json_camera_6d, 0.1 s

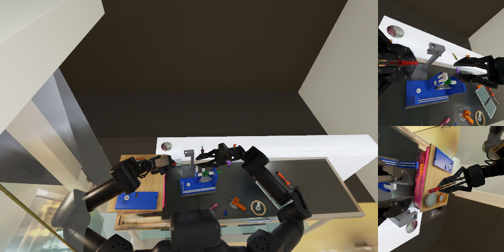R 52 207 1077, -89 27 37, -4 -86 52, 28. L -93 217 1067, 53 12 84, 22 94 -27, 10. Camera 1179, 2 -68 -73
{"right": {"position": [0.052, 0.207, 1.077], "rotation": [-0.452, -0.444, -0.774, -0.043, -0.855, 0.516], "gripper": 0.028}, "left": {"position": [-0.093, 0.217, 1.067], "rotation": [0.819, -0.331, -0.469, 0.222, 0.936, -0.272], "gripper": 0.010}}

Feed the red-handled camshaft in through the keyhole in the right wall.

{"right": {"position": [-0.004, 0.201, 1.071], "rotation": [-0.506, -0.208, -0.837, -0.177, -0.925, 0.337], "gripper": 0.029}, "left": {"position": [-0.093, 0.217, 1.067], "rotation": [0.819, -0.330, -0.469, 0.222, 0.937, -0.271], "gripper": 0.000}}
